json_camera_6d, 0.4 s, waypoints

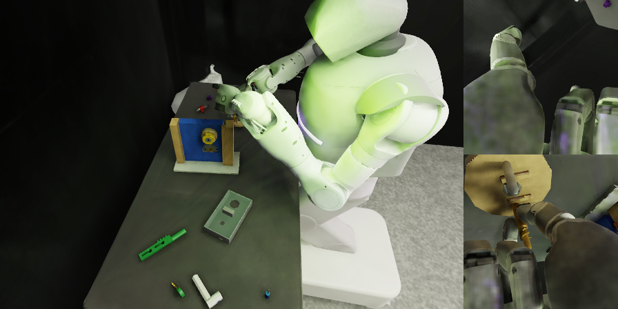R 12 -168 1239, -12 78 61, 88 37 -29, 7, tips -45 -83 193, -44 -97 193, -29 -73 101, -9 -76 96, 11 -84 87. L 7 -218 937, 18 -24 96, -98 -2 18, 91, tips -59 45 197, -60 153 196, -23 80 98, -2 81 92, 15 86 84. Camera 826, 0 -70 -72
{"right": {"position": [0.012, -0.168, 1.239], "rotation": [0.453, -0.507, 0.733, 0.883, 0.367, -0.292], "gripper": 0.007, "thumb": [-0.045, -0.083, 0.193], "index": [-0.044, -0.097, 0.193], "middle": [-0.029, -0.073, 0.101], "ring": [-0.009, -0.076, 0.096], "little": [0.011, -0.084, 0.087]}, "left": {"position": [0.007, -0.218, 0.937], "rotation": [0.020, 0.971, 0.238, -0.984, -0.023, 0.176], "gripper": 0.091, "thumb": [-0.059, 0.045, 0.197], "index": [-0.060, 0.153, 0.196], "middle": [-0.023, 0.080, 0.098], "ring": [-0.002, 0.081, 0.092], "little": [0.015, 0.086, 0.084]}}

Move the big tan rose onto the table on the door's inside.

{"right": {"position": [0.012, -0.163, 1.245], "rotation": [0.455, -0.505, 0.734, 0.882, 0.369, -0.292], "gripper": 0.000, "thumb": [-0.045, -0.083, 0.193], "index": [-0.044, -0.096, 0.193], "middle": [-0.029, -0.073, 0.101], "ring": [-0.009, -0.077, 0.096], "little": [0.011, -0.084, 0.087]}, "left": {"position": [0.007, -0.218, 0.937], "rotation": [0.020, 0.971, 0.238, -0.984, -0.023, 0.176], "gripper": 0.093, "thumb": [-0.059, 0.045, 0.197], "index": [-0.060, 0.153, 0.196], "middle": [-0.023, 0.080, 0.098], "ring": [-0.002, 0.081, 0.092], "little": [0.015, 0.086, 0.084]}}
